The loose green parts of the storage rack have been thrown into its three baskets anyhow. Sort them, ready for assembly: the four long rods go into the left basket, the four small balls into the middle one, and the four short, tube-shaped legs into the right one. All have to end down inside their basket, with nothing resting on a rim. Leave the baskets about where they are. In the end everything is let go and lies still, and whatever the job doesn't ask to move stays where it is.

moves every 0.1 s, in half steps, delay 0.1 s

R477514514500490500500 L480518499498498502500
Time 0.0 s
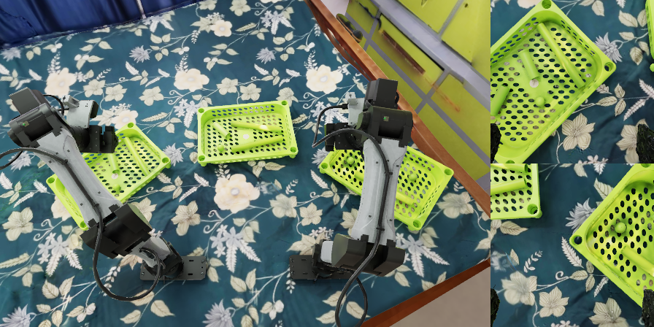C561 R560665362497590543600503500094 L396664356499587548600501499094

R452526527500480500500 L460536497496496504500
R414550550502466500494 L426566493492500505493
R391564573504456500494 L398582493489504511493
R378572590508456501492 L378598496487514513488
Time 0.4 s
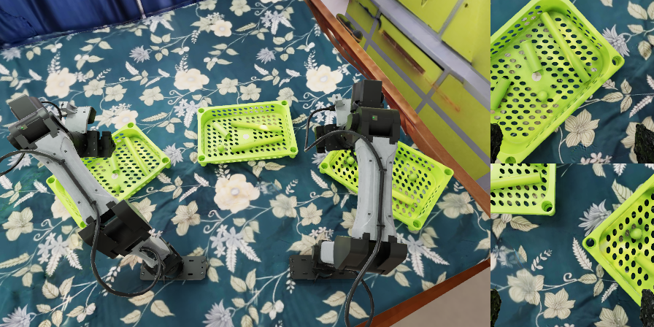C561 R551670364492591541599504513090 L391671354499589545600500502090

R375572600512456501495 L374606500485524515492
R371570604516460501492 L372606499485534515488
R367568603518462503494 L376604496485540515492
R365568603518466503491 L380606496487544513489
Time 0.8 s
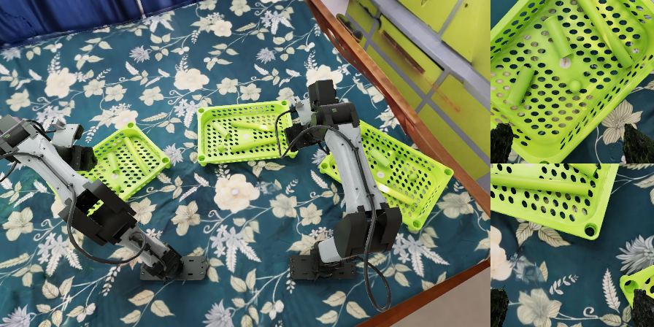C561 R530683375482591537593503537081 L372689352501593536600501494075

R363568603516468503494 L380600498489546513493
R363568603516470505491 L390594503493546514491
R361564603518472505494 L401596507495546512494
R358552609522474507491 L431590511497540508494
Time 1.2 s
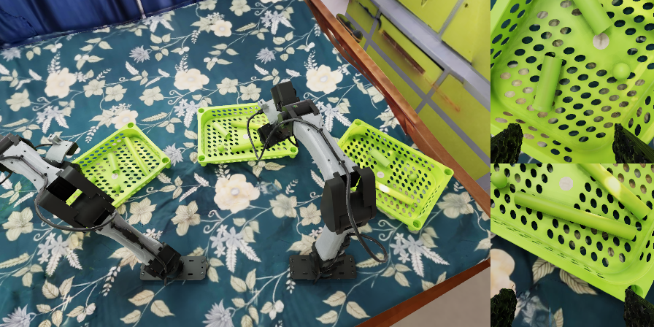C561 R510699387476591533585503552070 L354708352506596528597501476063

R354546608523474510494 L453584515500536506500
R361552605521476509493 L473566516502526506500
R369562597518478507500 L485552517502520506500
R392566585516484507500 L493532512502512504500
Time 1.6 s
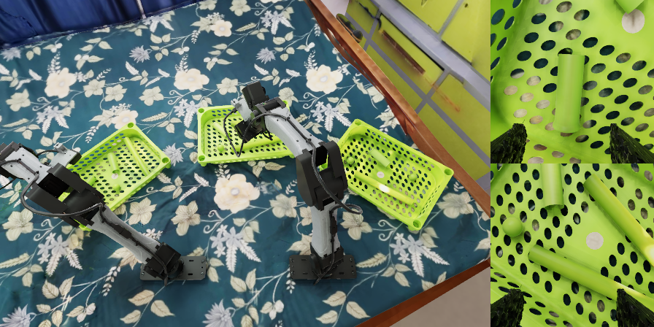C561 R489711400471589534578502562061 L347721354508596526592503462059

R411566572514486507500 L502526504500508500500
R436554556512490507500 L504520500498506498500
R449540549512492507500 L506518498496504496500
R462516536512494507500 L508516499496504496500
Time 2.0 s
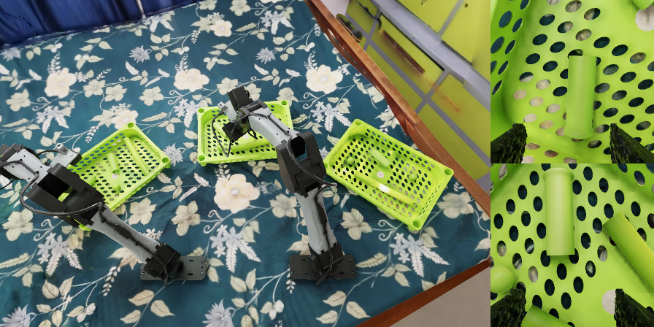C561 R479724409469589534575501566060 L345723355505596527591506460059

R466500524510494507500 L508516499496504494500
R471492516510494507500 L510516499496504494500
R473490514508494505500 L510516499496504494500
R475494512506494504500 L508514499498504496500
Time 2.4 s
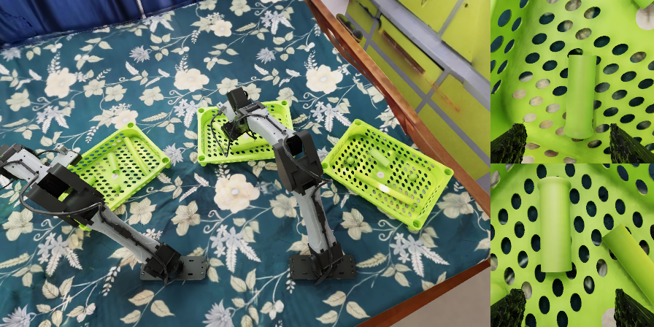C561 R477726411468588536575501566060 L345723355505596527591506460059

R477494511506494504500 L508514499498504496500
R477498509506494504500 L510514499496504494500
R480502507504494502500 L510514499496504494500
R480502507504494502500 L510514499496504494500
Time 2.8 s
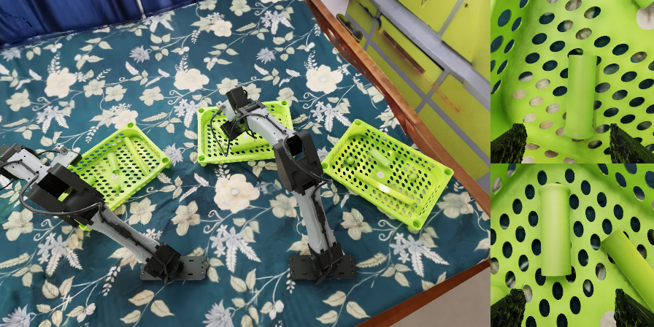C561 R477725412468587536575500566060 L345723355505596527591506460059

R480502507504494502500 L508514499498504496500
R480502507504494502500 L508512499498504496500
R480502507504494502500 L508514499496504494500
R482502507504494502500 L510512499496504494500
R486500505 L510512499496504494500
R492498505 L508512499498504496500
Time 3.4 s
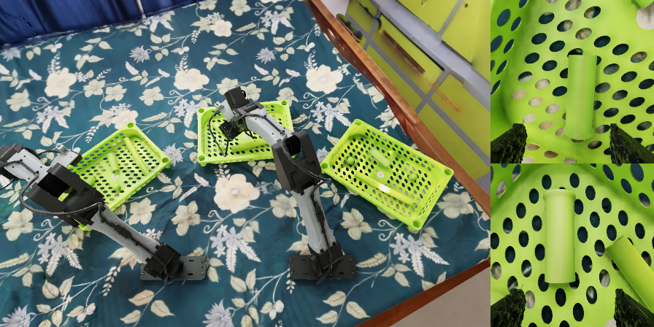C561 R475726412467587537574500567060 L345724355505596527591506460059

R496496506 L508512499498504496500
R496496504 L508512499498504496500
R496498504 L510512499496504494500
R496498502 L510512499496504494500
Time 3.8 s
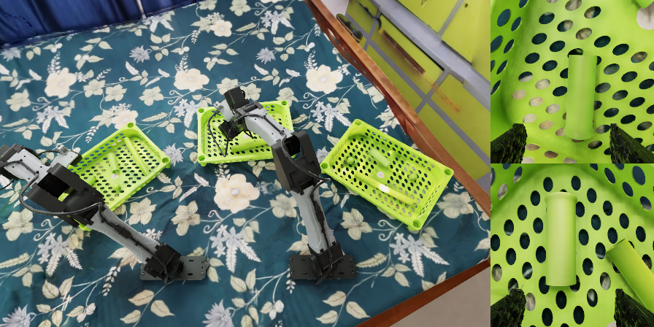C561 R475725412467587537573499568060 L345724355505596527591506460059

R496498502 L510512499496504494500
R496498502 L508510499498504496500
R496498502 L508508499
R496498502 L508508499
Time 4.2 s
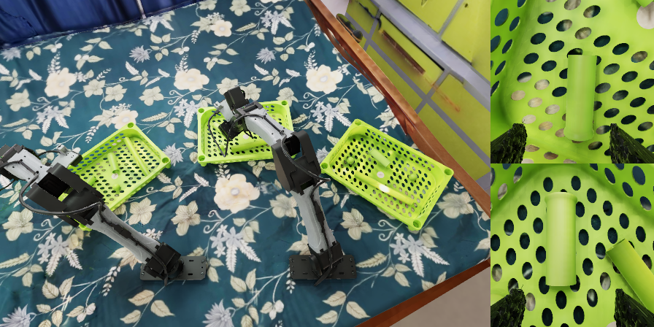C561 R475725412467587537573499568060 L345724355506596527591506459059

R496498502 L508508499
R496498502 L508508499
R498498502 L508508499
L508508499
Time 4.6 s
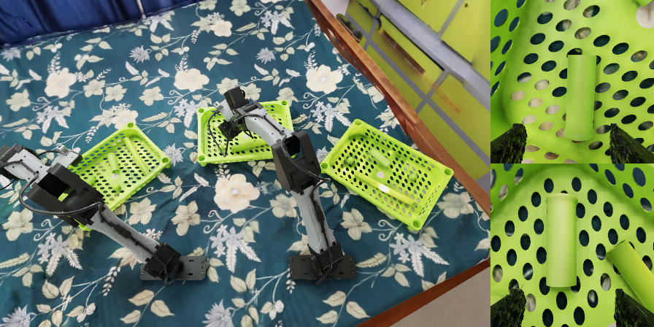C561 R475725412466587537573500568060 L345724355506596527591506459059

L508506499
L508506499
L508506499
L508506499
L508506499
L508506499
L506504500
L506502500
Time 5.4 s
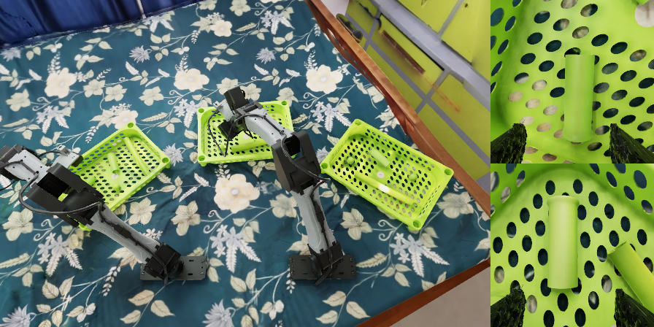C561 R474725412466586537573500568060 L346725355506596526591506458059

L504500500
L504498500
L504498500
L504498500
L504498500
R483520509502494504500 L510524505
R465538516506486506500 L513552511
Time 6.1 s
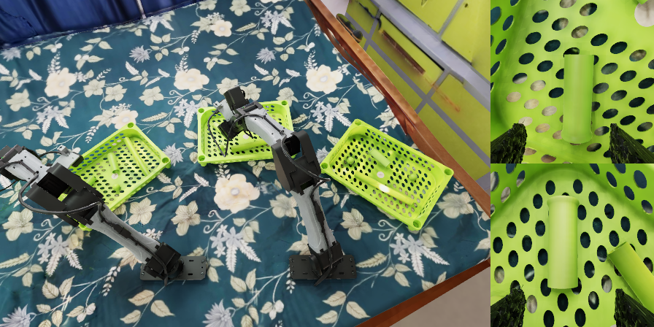C561 R474725412465586537573500568060 L346726355507596526591505458059

R460552521504488506500 L513566517500502498500
R463554520502490504500 L500562526504504502500
R469534516502494504500 L488544527506502506500
R471516512504494504500 L484530523507500509500
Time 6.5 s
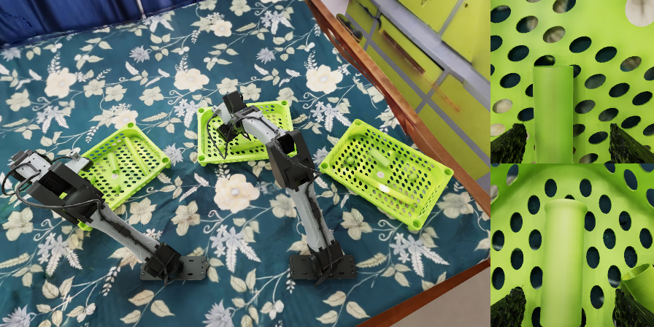C561 R471734415462586535570501571060 L350736355512597523590499456059

R478500507506496502500 L485512519507500509500
R482494503 L485502517506500506500
R486496499 L487498513506498506500
R490498497 L489498513506498504500
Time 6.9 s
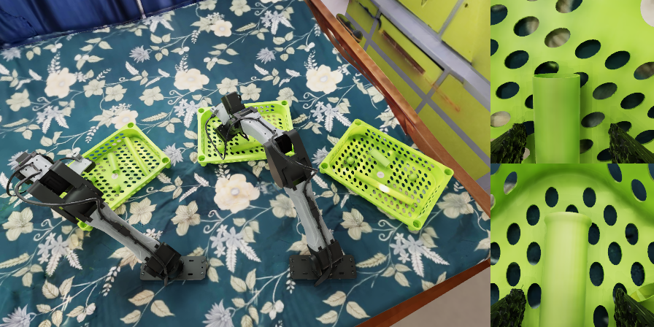C561 R469736417461585536569501572060 L350739356511596524590501456059

R492498499 L489496513506498506500
R492498499 L489496511504498504500
R494498498 L491496511504498504500
R494498498 L491496509
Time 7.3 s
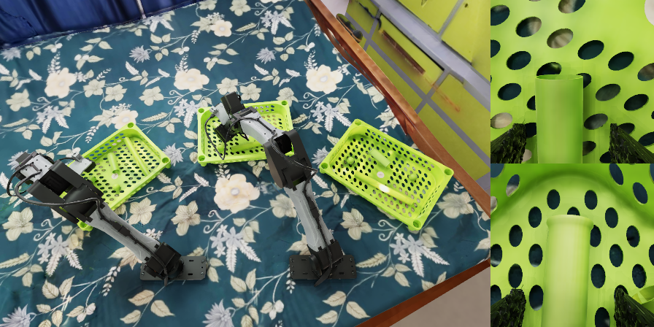C561 R468735417461584536569501573060 L349739356510596524590502456059

R494500498 L491496509
R494500498 L491496509
R494500498 L491496509
R494500498 L491496509
R494500498 L491496509
R494500498 L493496508
R494500498 L496496506
L496496504
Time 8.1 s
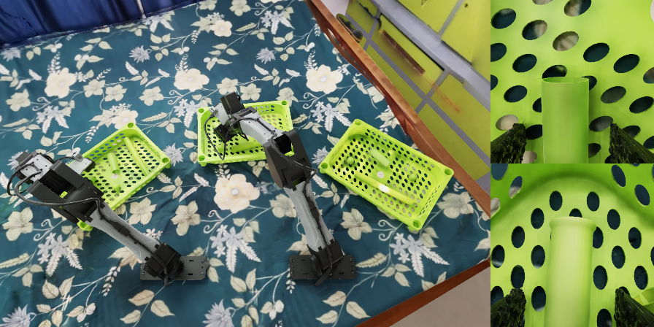C561 R468735416460584536568501573060 L349739357509596525589503455059

L496496504
R504500502 L498496504
R504500504 L498496504
R504500504 L498496504
R504500502 L498496502
R504502502 L498496502
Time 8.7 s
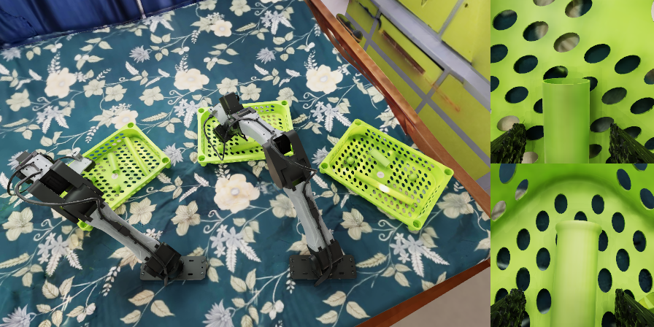C561 R467735416460584536568501573060 L349739357509596525589503455059

R504502502 L498496502
R504502502 L498496502
R504502502 L498498502
R504502502 L498496502
R504502502498500500460 L498496502502498500460
R504502500498500500460 L498496502502498500460
R504502500498500500460 L498496502502498500460
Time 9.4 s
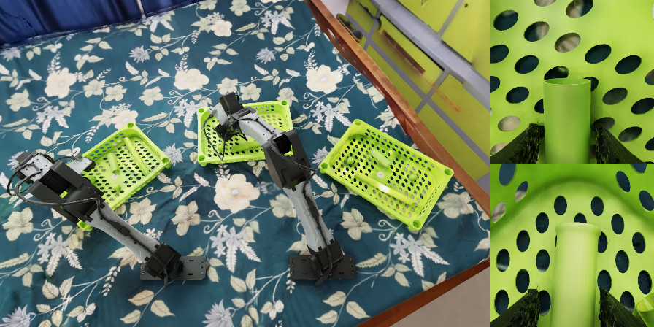C561 R467735417460584537568500573034 L348739358509596525589504455033

R506502498498500500473 L498496502502498500474
R506502498498500500474 L498496502502498500475
R506504498498502500474 L500496500502498500475
R504450500502502502490 L498452502504500504490
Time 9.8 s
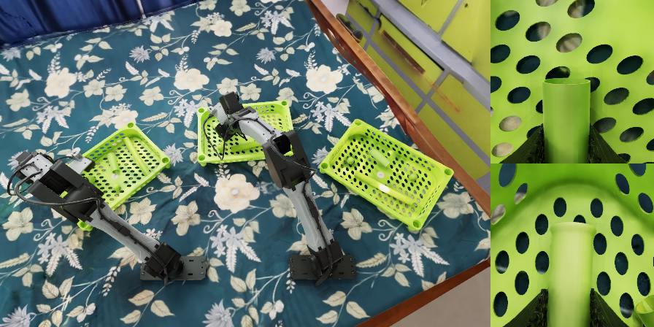C561 R467735417460584537568500573027 L348739358508596526589504455026

R504398502506500504490 L496406504506500506490
R512348499506502504490 L502358504506500506490
R523312489 L510316505506502506490
R568308470502504500490 L553310516502492502490
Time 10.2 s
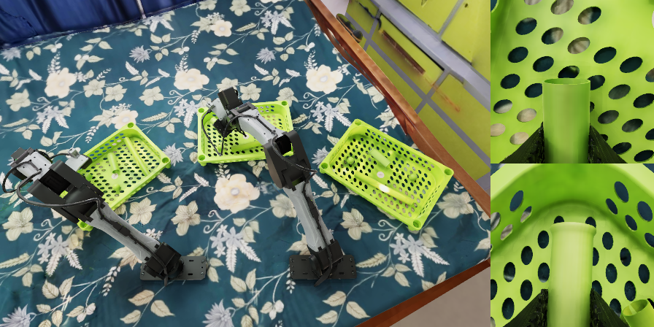C561 R465727418459583538568500573027 L346732359507596527589506456026

R607318455 L601326523496484496490
R652364440496506496490 L648374534491472487490
R683414434494508494490 L664410541489464485490
R689466429490506493490 L660444539487452487490
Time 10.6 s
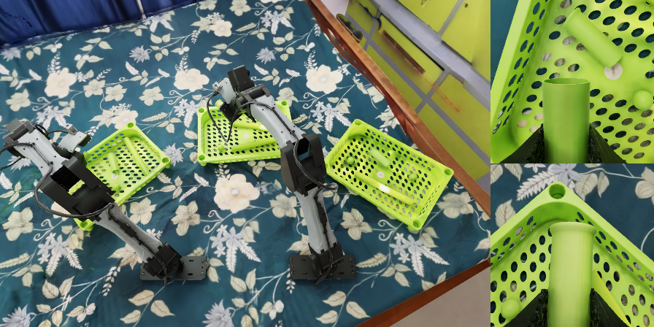C561 R478701416459580544570496572027 L359710368505596529591507460026

R679488426490504493490 L654466532485442487490
R667488429494502498490 L642476534487430491490
R659478430500500500490 L634478541490424495490
R657470432504502502490 L625474548496418498490
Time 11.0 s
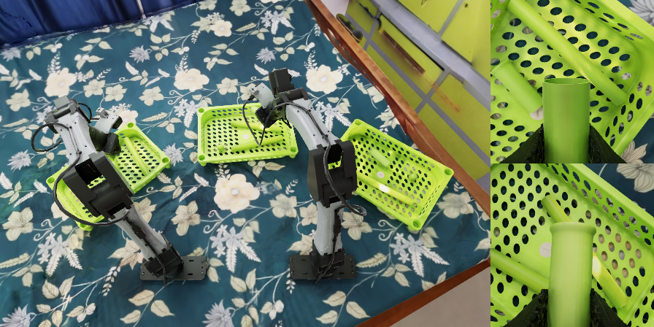C561 R508702408466584542574497567027 L388707376509597521598496479026

R655466434508502503490 L618470558502414502490
R653470434508504501490 L614484562502410502490
R651476434508504501490 L614500564502408502490
R647480432506506500490 L614500566506406500490
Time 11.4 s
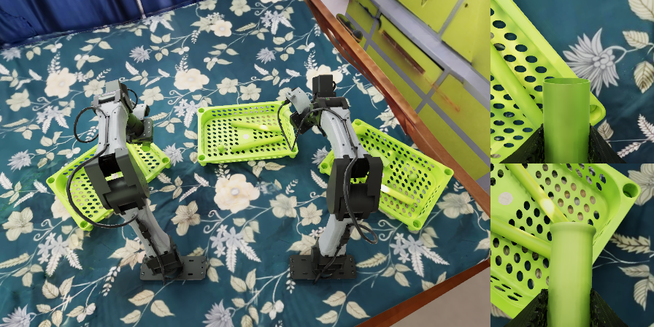C561 R536700402470583547579494561027 L414707385505598518599493512026

R645484428504508502490 L611498572510408501490
R641486423502510502490 L609496579512410499490
R638488419500512504490 L608488587518414499490
R634510419496514506490 L608490589522420499490
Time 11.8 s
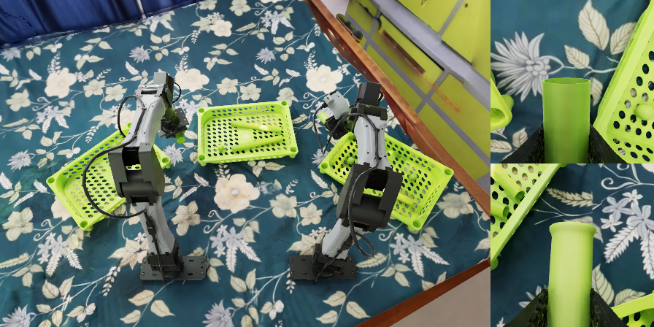C561 R565698397478581554585489552027 L439710393501598518588491546026

R630532420491516509490 L611496586522426499490
R621554422491518511490 L605522583520436499490
R613576427491518513490 L599544579518446499490
R576610441491514513490 L562574560514462501490
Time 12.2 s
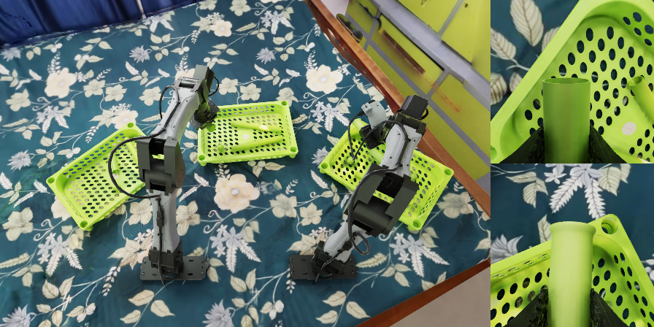C561 R592700389487581557591487539027 L462713404498597523572485568026

R547622459495510512490 L531588550514476505490
R511614479501502508490 L499582540516484507490
R496598494506498506490 L484578533513488509490
R492568497508498505490 L480562531513490509490
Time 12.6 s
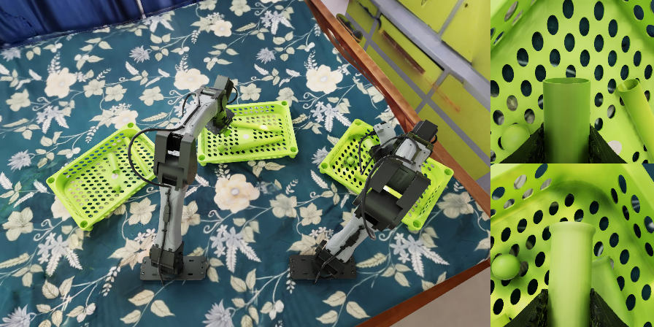C561 R602719383488584553594493533027 L472728408498597523565484574026

R492548499508498503490 L480546531513492509490
R490532497506498504490 L480530527513494509490
R488528493504498506490 L480524523511494509490
R487524489501498508490 L479518521509494509490
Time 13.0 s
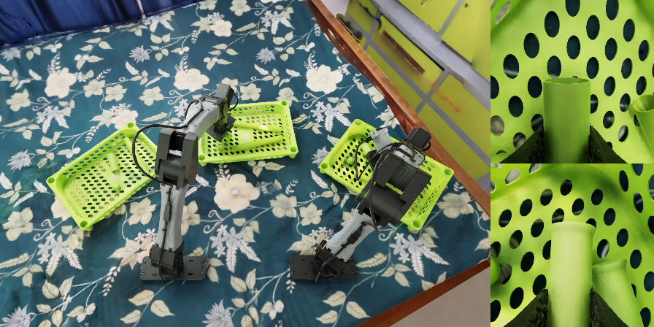C561 R603727384489583555594490533027 L472736409498597525564482575026

R483520485499498508490 L477510518507494509490
R481514483499498510490 L477508516505496510490
R479512481499498510490 L477508512505496510490
R479512481499500510490 L479508513505496510490
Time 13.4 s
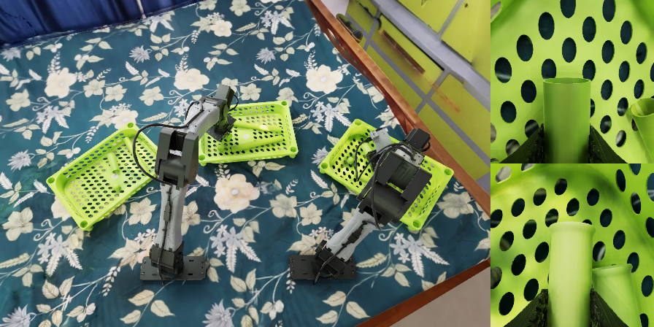C561 R603728385490582556594489533027 L472737410498596526563481575026

R477512480499498510490 L477506512505496510490
R477512480497500510490 L477506511505496510490
R479510481497500510490 L477506511503496510490
R479510481497500512490 L477506511503496510490
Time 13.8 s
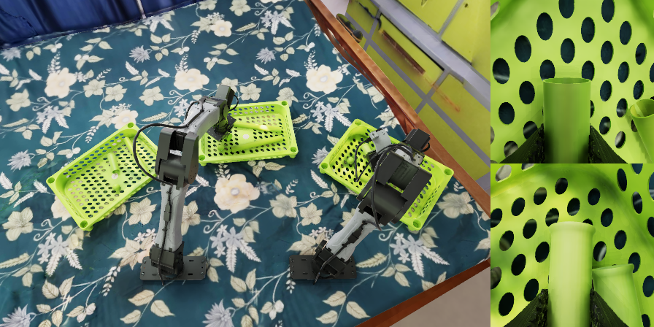C561 R603728385490582556594489533026 L472737410498596527563480575026

R481510479497500512490 L477506511503496510490
R479510481497500510490 L477504511503496510490
R479510481497500512490 L477504511505496510490
R479510481497500512490 L477504511505496510490
R479510479497500512490 L477504511505496510490
R479510481497500512490 L477504511503496510490
R479510481497500512490 L477502511503496510490
R479510481497500512490 L479504509503496510490
R479510481497500512490 L481504509503496508490
R479510481497500512490 L481502509503496508490
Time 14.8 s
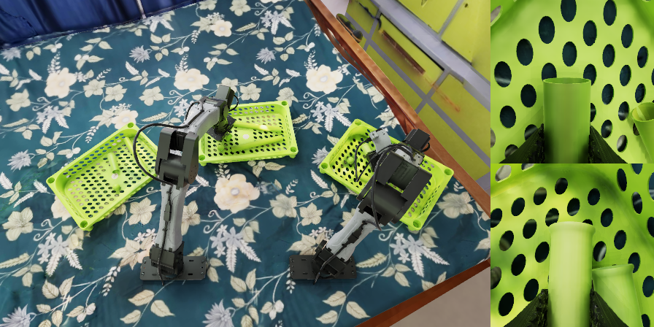C561 R603728385490582556594489533026 L472737410497596527563481575026

R479508483497500510490 L483502509503496508490
R483504487497500508490 L484502507503496508490
R491498491 L484504507503498508490
R494496494 L484504507504498506490
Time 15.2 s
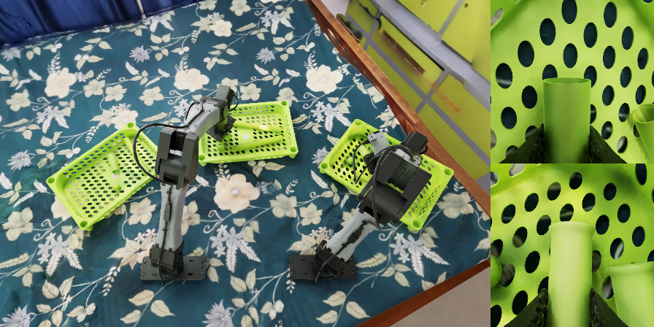C561 R601730384487582556594492534026 L471737410497596527563481575026

R495496492 L484504507504498506490
R495496492 L484502507502498506490
R495496492 L485500509504498506490
R495496492 L485498509504498506490
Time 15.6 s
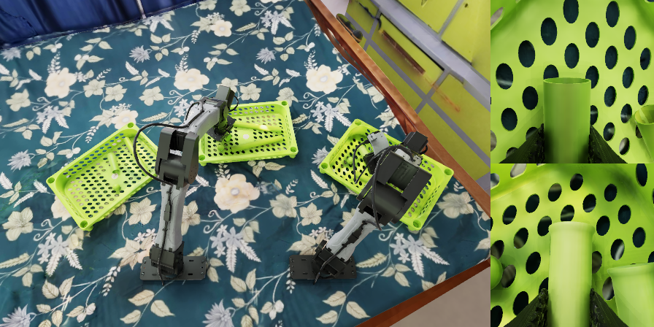C561 R601730384486582556594492534026 L471738410497596527563481575026

R495496492 L485498509504498506490
R496496494 L485500509504498506490
R496494494 L485500509504498506490
R498494494 L485500509504498506490
R498494494 L485500509504498506490
R498494494 L485500509504498506490
R498494496 L485500507502498506490
R498494496 L488500505
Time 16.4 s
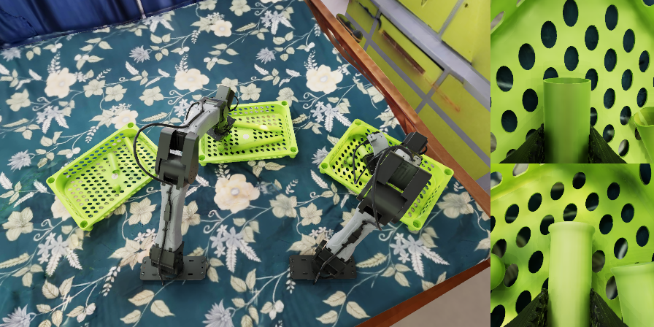C561 R600730383486582555594493534026 L471737411495596528563481575026

R498494496 L490500505
R498494496 L492498503
R500494496 L494498506
R500494496 L494496506
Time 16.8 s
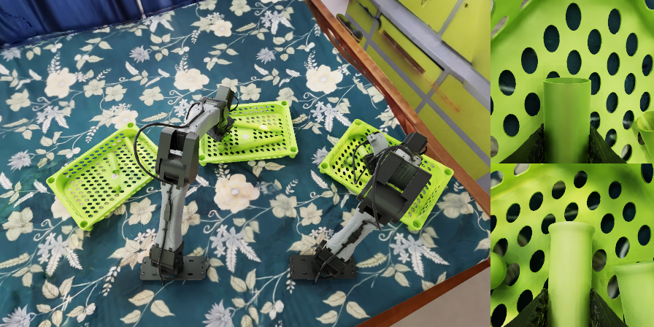C561 R600730383485582555594494534026 L470738411494596528563482576026

R500494498 L494496506
R500492498 L494496506
R498494498 L494494506
R498494498 L494494506
R500494498 L496494506
R498494498 L496492504
R498494498500500500520 L496492504502500500520
R498494498500500500520 L496492504502500500520
R498494498500500500518 L496494504502500500518
R498494498 L496494504
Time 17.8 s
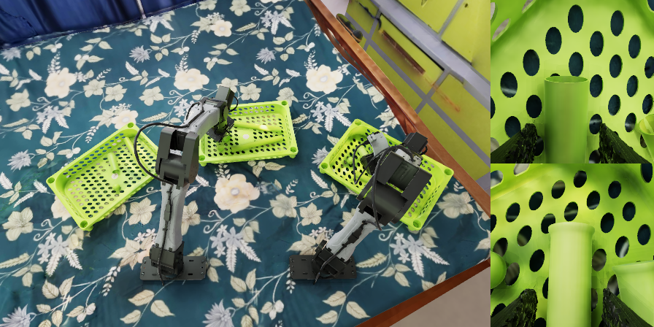C561 R600730383485582555594494534045 L470738411494596528563482576045

R498494498 L496494504
R500494498 L496494504
R502452500504500496500 L498444506506500500500
R504410502509500493500 L499394508510500499500
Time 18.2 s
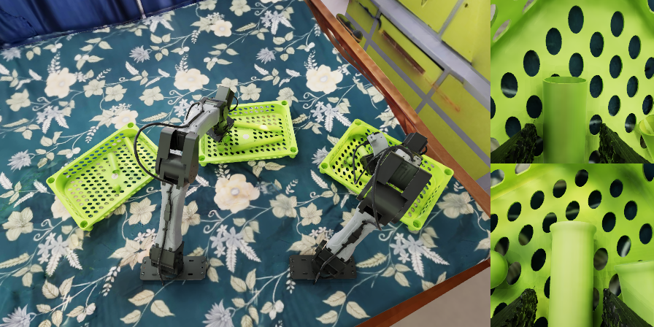C561 R600730383485582555594494534045 L470738411494596528563482576045

R511374485499488480500 L510370501508526503500
R520356471490476469500 L519356491504554506500
R534384438473458458500 L528372472497582510500
R537428398455446453500 L539390461493600512500
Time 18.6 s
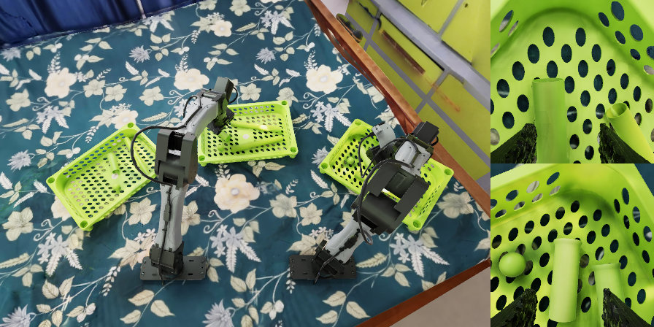C561 R601712382489582556591485540045 L470728414495595532571481568045

R537492364439438460506 L547414451493610512500
R536532348428432469506 L554428447493616510500
R531552366435438478500 L558434448497618508500
R528566388443446486500 L565432452502622506500
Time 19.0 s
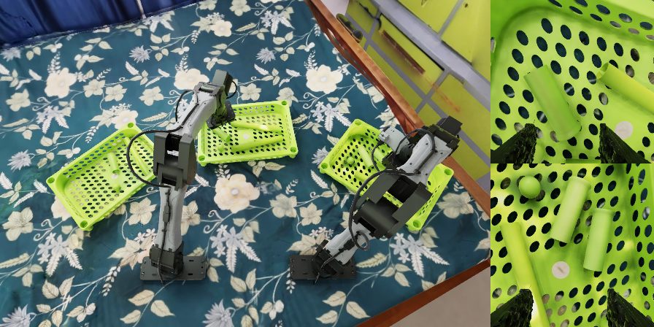C561 R607707365494593536574480564050 L472722411501596528595490529045

R515570425458462491500 L571432453506624502505
R509568453472474494500 L575430455510624501505
R504556470480484499500 L575442453510624499500
R509540483486490497500 L575452453510622497500
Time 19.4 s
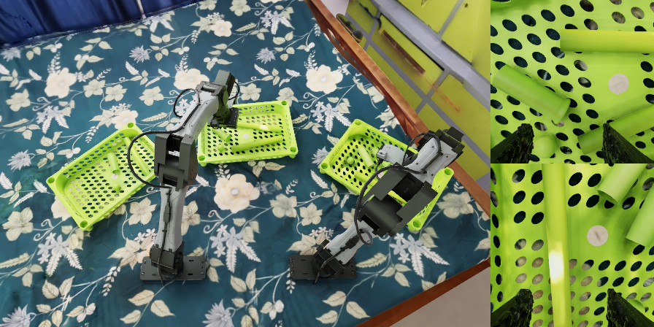C561 R608714354493598519561489579050 L477721408510597522597495475049

R516526493490494495500 L577466455510622495500
R516524493490496495500 L579480453511622493500
R516524493490496495500 L583492455511622491500
R516524493490498495500 L587504456513622489500
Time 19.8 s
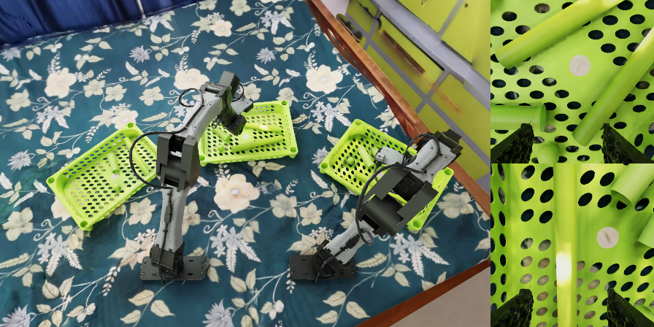C561 R608715354493598518559490580050 L484720406520596518570499429049

R516524495490498495500 L579522461507594488500
R516524495490498495500 L570536469503568490500
R514524495490498497500 L554528474499542490500
R514524495492498497500 L541518481497526490500
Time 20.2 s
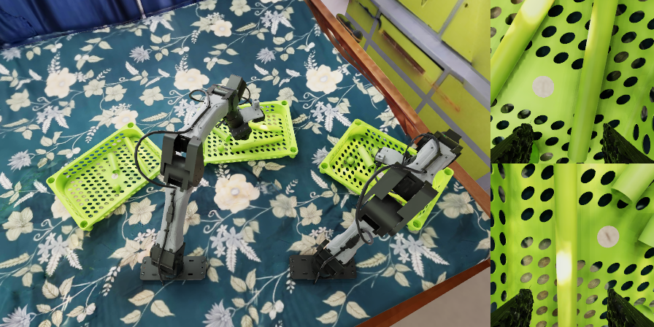C561 R608715353493598518559490580050 L491723404526596513537502407049

R514524495492498497500 L533508482495518488500
R514524495492498497500 L531504482495514488500
R514524495492498497500 L529504482495512488500
R514524495492498497500 L529502482495510490500
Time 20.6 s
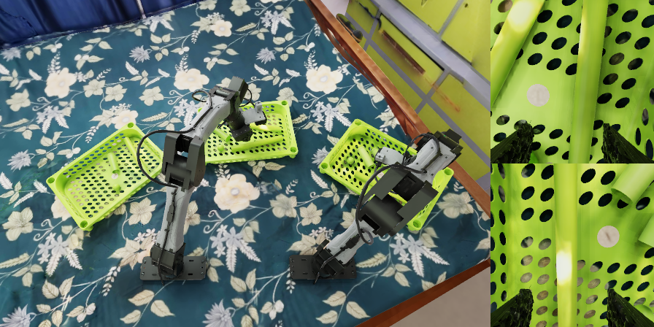C561 R608715353493598517559490580050 L492724404527596512531503405049

R514520495492498497500 L527504482493510489500
R510512497494498496500 L527504482493508489500
R506504498 L527504482493508489500
R504500500 L527502482493508489500
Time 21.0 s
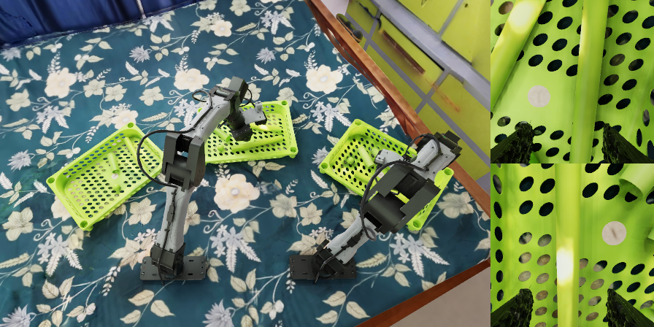C561 R609718353493599514558492581050 L493725404527595512531503405049

L527502482493508489500
L527502482493508489500
L527502482493508489500
L527502482493508489500
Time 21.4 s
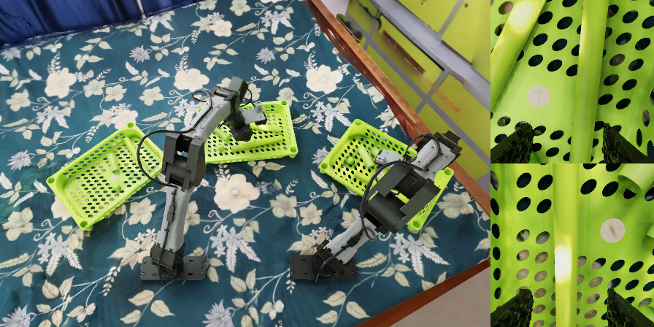C561 R610718353494599514558492581050 L493725404527595512531503405049

L525502482495508492500
L521500485496508494500
L513500489498506496500
L507500492
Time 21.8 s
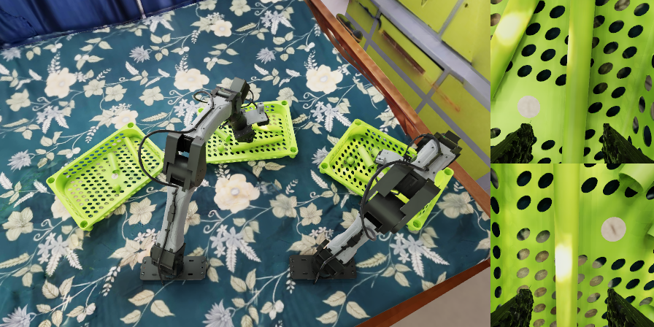C561 R610719353494599514558492581050 L495725403531595509529500404049

L502502494
L502502494
R496518500 L516518499498502498500
R492540501 L532534504498504496500
R492556503 L540554507498504494500
